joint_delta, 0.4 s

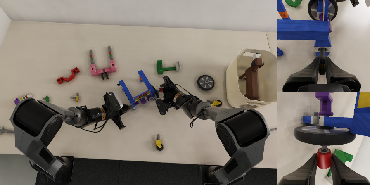R joints 27 107 -38 -12 -21 -84, 356 -97 43, 60 38 -70, 57 41 71, 22. L joints -30 106 -23 39 -41 -10, 255 67 37, 41 -65 -65, -85 -53 0, 10. Camera -3 0 878, 37 2 -93, 6 -100 0

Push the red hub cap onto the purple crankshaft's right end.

R511502499517498495478 L500500500500500500490
